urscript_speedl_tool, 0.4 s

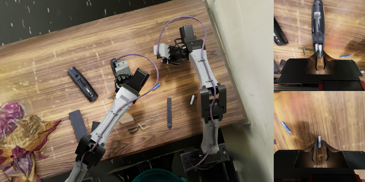R 142 1420 331, -65 76 -4, -5 1 100, 26. L -38 1393 201, -19 88 43, 91 -1 41, 14. Camera 1438, 0 99 13, 100 0 0

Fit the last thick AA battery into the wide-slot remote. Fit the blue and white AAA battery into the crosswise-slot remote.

speedl(in_tool([0.000, 0.000, 0.000, 0.00, 0.00, 0.00]), a=5) # right
rq_move(179) # right
speedl(in_tool([-0.007, 0.001, 0.011, 0.02, -0.01, 0.00]), a=5) # left
rq_move(255) # left
